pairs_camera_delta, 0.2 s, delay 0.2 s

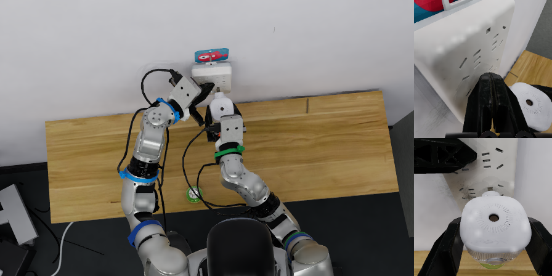R 33 -71 1283, -17 -88 44, 98 -13 14, 55. L 8 -119 1236, 73 -52 44, 64 75 -18, 0. Camera 1481, 0 -22 -97

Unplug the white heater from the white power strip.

R: position x=+5 y=+44 z=-4 rotation rx=-0.4 ry=+0.6 rz=-4.0 grip=-41 | L: position x=-13 y=+4 z=-3 rotation rx=+1.0 ry=-0.7 rz=-1.3
